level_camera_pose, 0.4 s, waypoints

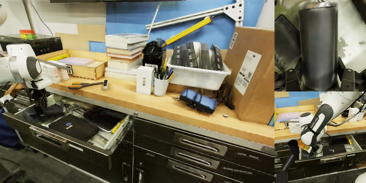R -462 450 561, 1 100 1, 40 0 -92, 59. Camera 329, 2 47 88, 100 -3 0
R385612390501600501540500408059

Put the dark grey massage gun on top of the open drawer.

R384600390500600500539500408019
